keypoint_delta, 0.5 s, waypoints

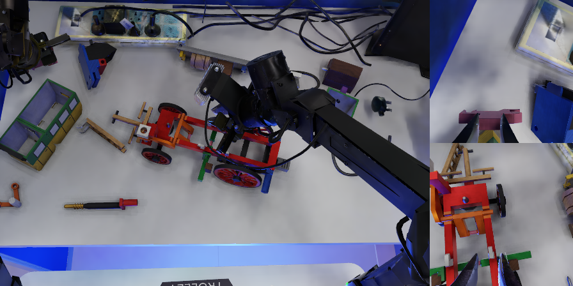R 42 729 357, -60 75 28, 43 0 90, 21. L -323 754 489, -12 88 46, 91 -9 40, 21. Camera 856, 5 92 38, 100 -6 0

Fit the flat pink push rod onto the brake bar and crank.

R500499500498501496502501504 L600439363510499494545495521
